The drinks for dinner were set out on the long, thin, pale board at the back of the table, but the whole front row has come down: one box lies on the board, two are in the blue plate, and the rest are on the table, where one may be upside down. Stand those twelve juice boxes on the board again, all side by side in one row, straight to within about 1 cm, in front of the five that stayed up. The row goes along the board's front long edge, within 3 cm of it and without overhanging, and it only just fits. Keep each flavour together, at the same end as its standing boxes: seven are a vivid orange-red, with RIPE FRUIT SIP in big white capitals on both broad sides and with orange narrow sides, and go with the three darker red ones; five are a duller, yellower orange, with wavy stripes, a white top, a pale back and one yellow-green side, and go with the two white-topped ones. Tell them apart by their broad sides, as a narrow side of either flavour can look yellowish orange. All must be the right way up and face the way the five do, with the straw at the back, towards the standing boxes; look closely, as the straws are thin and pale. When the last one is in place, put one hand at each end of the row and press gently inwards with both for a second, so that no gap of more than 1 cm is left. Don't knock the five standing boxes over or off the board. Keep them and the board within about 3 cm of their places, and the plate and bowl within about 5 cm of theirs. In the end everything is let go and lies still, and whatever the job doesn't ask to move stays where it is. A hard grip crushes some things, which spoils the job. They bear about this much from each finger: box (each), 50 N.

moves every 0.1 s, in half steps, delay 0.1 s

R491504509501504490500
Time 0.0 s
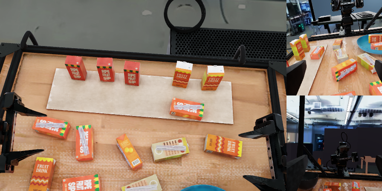C565 R548640286405469498500493600080 L442660301600508505503518402080

R481506517500508480500
R465514537501518462500
R452524550502524448500
R447536562503528438500
R445544568501526432500
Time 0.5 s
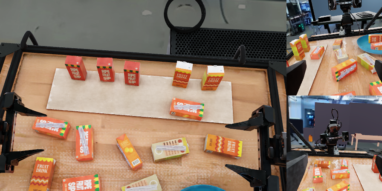C565 R541646294400499510510491599080 L442660301600508505503518402080

R451554574501526430500
R457560573499524430500
R466570575499520430500
R470576577497518428500
R482582578495518428500
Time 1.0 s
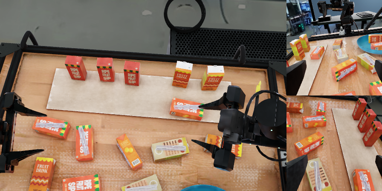C565 R531665313423558528520481596080 L442660301600508505503518402080

R490586577493516428500
R501590572491512431500
R509586566489510433500
R512566547490508451500
R508544531493504466500
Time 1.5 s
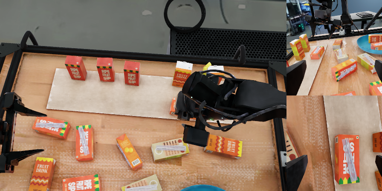C565 R533688330473592527518477596080 L442660301600508505503518402080

R503520516497502486500
R500504506
hold
hold
hold
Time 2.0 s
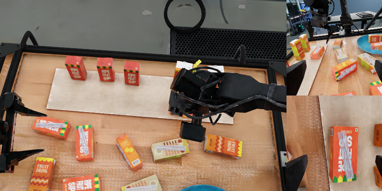C565 R534692332483595526517477596080 L442660301600508505503518402080

R498510506 L500498504505498510475
R497522512 L503494508511494517475
R496544520500502498500 L509490513527490536485
R494556527 L513490517538488551500
R494556527 L521484518551492560500
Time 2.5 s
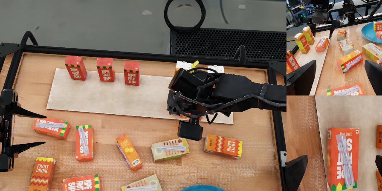C565 R533698335483595526518477596080 L443659303596524511503531405056

R492550521 L529486518557494564500
R493538513 L541484511565500565500
R495526508 L546484504571506567500
R498512504500502500460 L554484496573512565500
R498502502500502500460 L559486487577516564500
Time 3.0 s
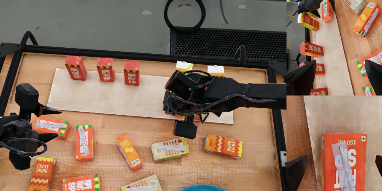C565 R532708339484595526518477596074 L455656303571561537473571435056

R500500500500500500462 L567490481575518558500
R498500500500500500480 L568498477572520555500
R500500500500500500485 L564516495551516536500
R500500500502498500485 L557530514532510524500
R500488500500500500485 L538530525513504511500
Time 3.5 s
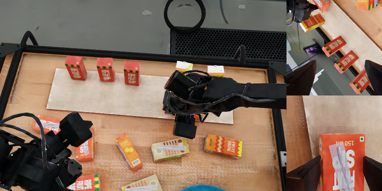C565 R532708339484595526519477596044 L471659299552559562434574485056

R500472500 L524524522
R494444500500504502490 L511514513
R490424501498506504490 L502506506
R464424501489526517490
R440434499482546527490
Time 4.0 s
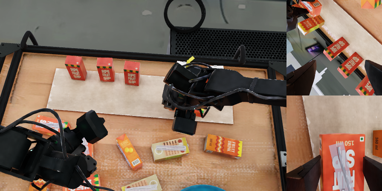C565 R530696339483595525526480595044 L475663303551558563432572488056

R411448495471570538490
R397458490461582545490
R392464484453586546490
R392466482451586544490
R398468478447584538490
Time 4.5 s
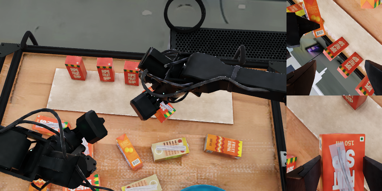C565 R509688336466593515578519560044 L475663303551559563432572488056

R402470473442584534490
R410472471442578528490
R415474468444574526490
R440480473457554519490
R461488483471536512490
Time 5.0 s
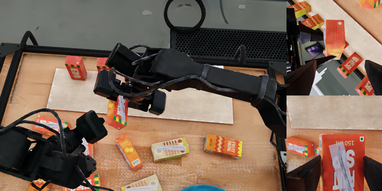C565 R486683326450587505585550482044 L475664303551559563431572488056

R483492493486516505490
R494496498496504502490
hold
hold
hold
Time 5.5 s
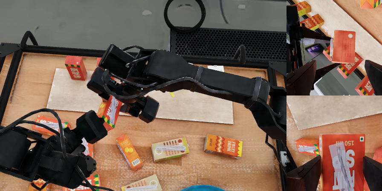C565 R482682324448585503580550468044 L475664303551559563431572488056

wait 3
L506510504
L513516507502502502500
L519532515504504506500
L524542520505504508500
L526540526
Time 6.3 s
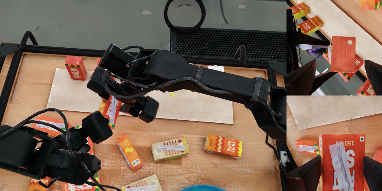C565 R482682324448585503580550468044 L478668304551559563430571491056

L522532526
L516522521
L511516515
L506508506500500500460
L502504502500500500460
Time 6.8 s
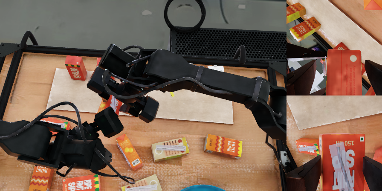C565 R482682324448585503580550468044 L482674310550559563429570491050

L498502500500500500471
L500502500500500500485
L500502500500500500486
L500500500500500500486
L500500500500500500486
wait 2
R500500498500500500527
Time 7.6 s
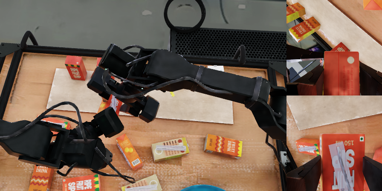C565 R482682324448585503580550468044 L482674310550559563429570491029

R500504500500500498527
R500502500500500500520
hold
hold
hold
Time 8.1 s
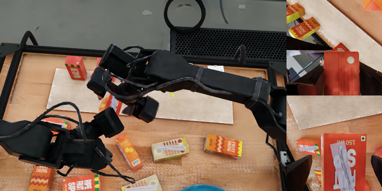C565 R482682324448585504580551468069 L482675310550559563429569491029

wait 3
R506488500
R514476499
R530452500502498500500
R544438497504494500500
R572438499514480497500 L497498492
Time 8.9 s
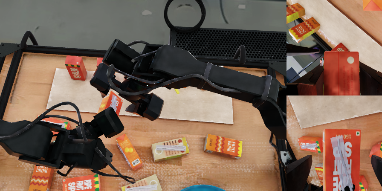C565 R486676324448585504581550469069 L482675310550559563429569491029

R592446497522466496500 L497496484
R614466493532450496500 L498492474494498500490
R626482490538440495500 L502490468490496499490
R631500482542436493500 L519508487467484494490
R631512476540440493500 L537526511447474490490
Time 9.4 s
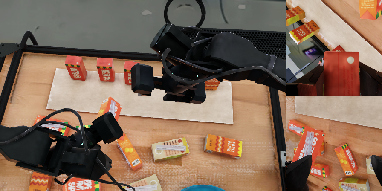C565 R512665324449586503585551513069 L483673305549563561430569485029

R626528470540440493500 L551534540427460486490
R622536467538440493500 L558536554419456484490
R618550463538442493500 L555528566414452480490
R613560459538442493500 L551522570414450480490
R605572460538442493500 L544510573418450480490
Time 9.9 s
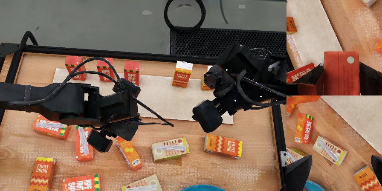C565 R542671317451587503565534568069 L496679319541587528456546423029

R599578458536444493500 L540500575422452480490
R587586459534448493500 L525496558445466484490
R577588460532450494500 L515492541461478489490
R554568472524462494500 L507496517484492495490
R535548481516474495500 L502498504494498498490
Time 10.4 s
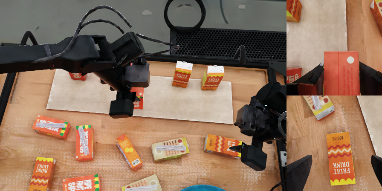C565 R565692307453588505523507597069 L503679336549587497491502400029

R514520493508490499500
R504508498
hold
hold
hold
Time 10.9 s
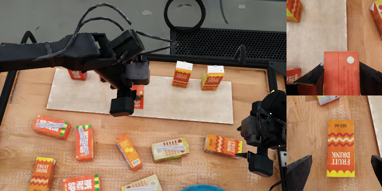C565 R566694306453588505518504598069 L503679336548587498490503400029

R502514500 L508508499
R504528500 L514518501
R504552500 L522528502502500498490
R502568502 L528532500
R494566502 L524526498
R484556503 L516518499
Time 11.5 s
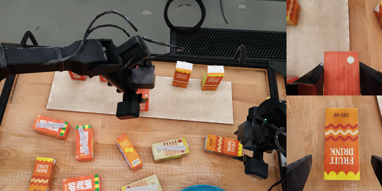C565 R567705306453588506519504598069 L507685335549587498490503401029

R482538503 L510508501
R486526503 L508506499
R494514502500502498461 L504502500500500498523
R500506500500502498461 L502500502500500498523
R500500500500500500474 L500498500500500498518
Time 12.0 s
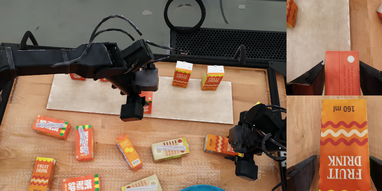C565 R564712307453588506519503598053 L509687335549587498490504401040

R500500500500500500483
R500500500500500500483
R500500500500500500483
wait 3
L494490500
L488480503
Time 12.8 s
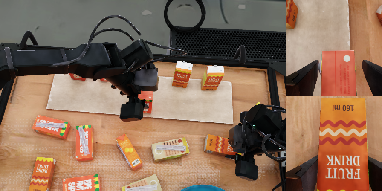C565 R564712307454588506519503598048 L509686335550587498490504401050

R500486500 L476456502
R498474500 L468436500
R498450502 L457444491502500504500
R500432502502498498490 L450462482505500510500
R508440503506490479490 L431516467502500532522
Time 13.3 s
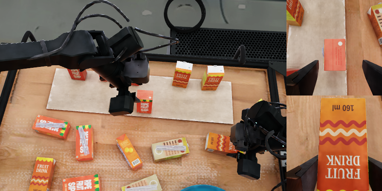C565 R564706307454589506519503598048 L502675334549587498490504401050

R513456507511484463490 L414558456500500548522
R515478517520472440490 L396578452501500560513
R516492523527462428490 L386578453503502566500
R510494529532452421490 L374562457507506570500
R500488532532448421490 L367550462509510571500
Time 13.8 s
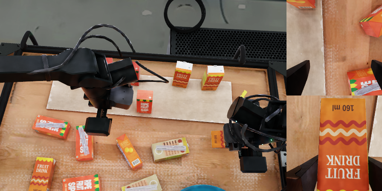C565 R568698311494599514492486599048 L479689323505600500487501401071

R484478531534444423490 L367526470511512571500
R472476528534440425490 L370510476513514569500
R454472526537438427490 L405496485512512551500
R444472522537436429490 L435492493509510535500
R431472509535436435490 L472494498503504516500
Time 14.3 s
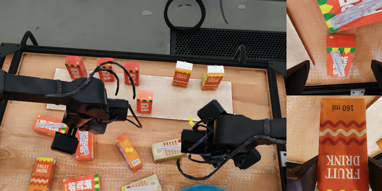C565 R561692318537577551434483573048 L451694316454588513475501403071

R424476502533440439490 L488498499
R436484497525454454490
R454490496518468469490
R478496498509486485490
R494498498504496496490
